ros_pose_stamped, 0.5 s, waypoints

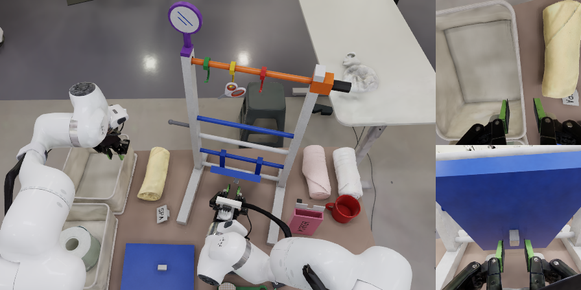R 526 -69 141, 95 -26 -19, -26 -96 1, 32. L 630 351 213, -1 -1 -100, -10 -100 1, 38. Camera 3 -10 1233, 55 0 -84, -1 -100 0
right_pose: {position: {x: 0.5263, y: -0.0692, z: 0.1413}, orientation: {x: 0.765, y: -0.101, z: 0.630, w: 0.088}}
right_gripper: {position: 0.0325}
left_pose: {position: {x: 0.6297, y: 0.3508, z: 0.2134}, orientation: {x: 0.999, y: -0.048, z: -0.005, w: 0.006}}
left_gripper: {position: 0.0377}

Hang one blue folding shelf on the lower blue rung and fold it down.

right_pose: {position: {x: 0.4905, y: -0.0474, z: 0.2560}, orientation: {x: 0.846, y: -0.116, z: 0.507, w: 0.116}}
right_gripper: {position: 0.0000}
left_pose: {position: {x: 0.6300, y: 0.3507, z: 0.2127}, orientation: {x: 0.999, y: -0.048, z: -0.004, w: 0.006}}
left_gripper: {position: 0.0374}
